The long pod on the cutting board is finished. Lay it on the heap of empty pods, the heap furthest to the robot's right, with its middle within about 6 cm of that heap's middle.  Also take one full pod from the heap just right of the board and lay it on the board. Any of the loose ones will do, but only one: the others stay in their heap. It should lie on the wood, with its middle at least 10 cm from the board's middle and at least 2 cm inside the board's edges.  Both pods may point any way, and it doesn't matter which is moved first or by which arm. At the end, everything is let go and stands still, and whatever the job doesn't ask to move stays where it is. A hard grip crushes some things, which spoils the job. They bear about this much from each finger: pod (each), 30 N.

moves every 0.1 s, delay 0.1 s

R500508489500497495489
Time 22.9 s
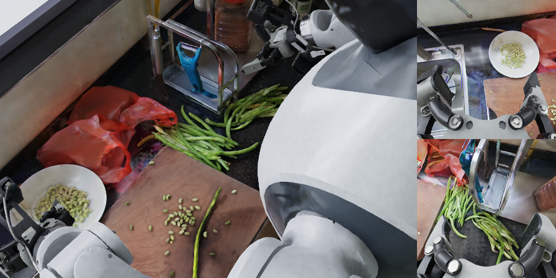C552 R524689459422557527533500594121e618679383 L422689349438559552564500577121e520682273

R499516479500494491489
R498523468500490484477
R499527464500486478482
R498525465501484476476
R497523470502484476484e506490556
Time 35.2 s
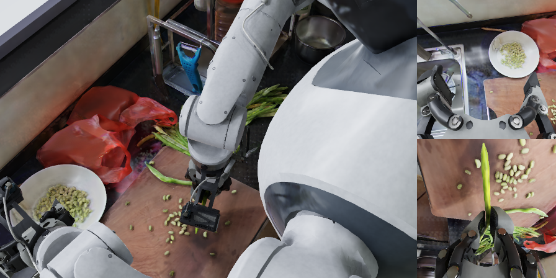C552 R501719387494600503407493536008e545623444 L422689349438559552564500577121e520682273

R513497564503521504500
R516498563503521504500
R518499562502520504500
R522501561502519504500e561503518
R524501560502518504500e563505513
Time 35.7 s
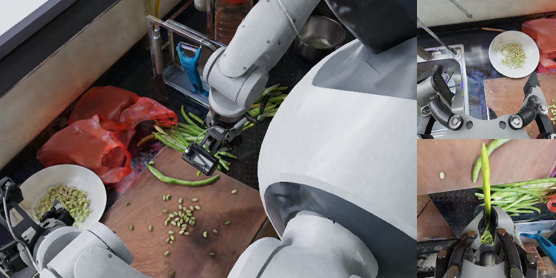C552 R508718418489599511425484564008e570620455 L422689349438559552564500577121e520682273

R530503556501513502500
R532504555500509501500
R534507555500506501500
R534509556501503500500
R529516547
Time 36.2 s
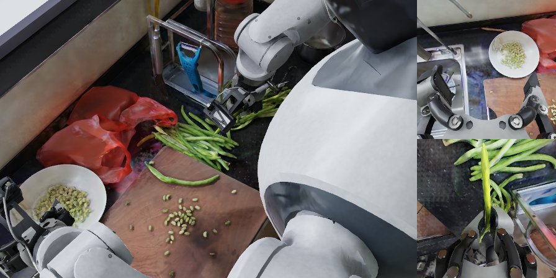C552 R524721444488598513433482573008e595621457 L422689349438559552564500577121e520682273

R522521539e524508495
R514523522e510510497
R508523510
R502517502
R501512501
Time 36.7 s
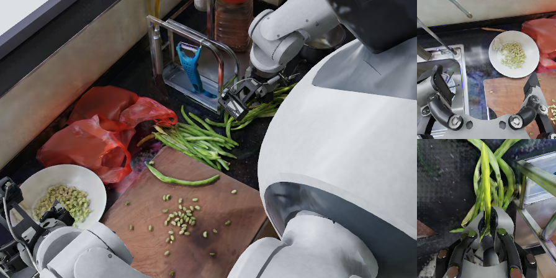C552 R529730455488598514435482574008e602623456 L422689349438559552564500577121e520682273

R501507500
R501503500
hold
hold
hold
R501501500500500500513
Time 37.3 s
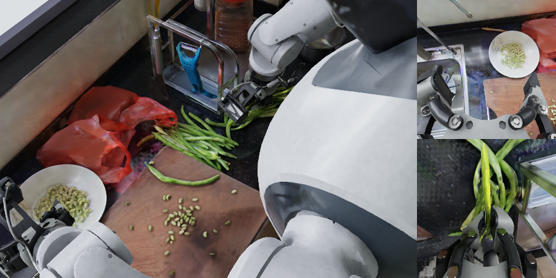C552 R529732454488598513435482574008e601624456 L422689349438559552564500577121e520682273

R501501501500500500513
R501500501500500500510
hold
hold
hold
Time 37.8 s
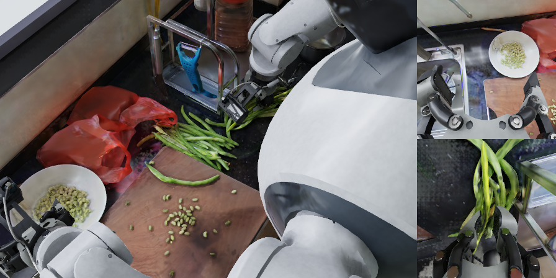C552 R529732455488598514435482574019e603623455 L422689349438559552564500577121e520682273

hold
R502486497
R503471495
R505458492500501501514
R508453491500501502514
R508461490500500502516
R506471492500501502509
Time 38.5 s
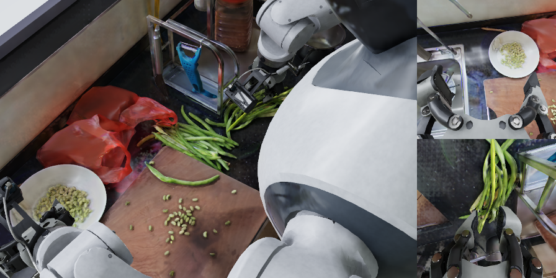C552 R534715450489598514435482574035e611620453 L422689349438559552564500577121e520682273

R503485495500501501505
R500494499
R499498500
hold
hold
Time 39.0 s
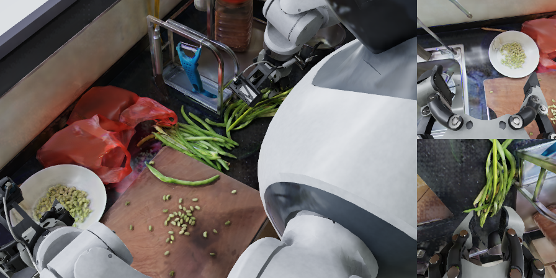C552 R535711449488598514435482574039e615620452 L422689349438559552564500577121e520682273

hold
hold
hold
hold
hold
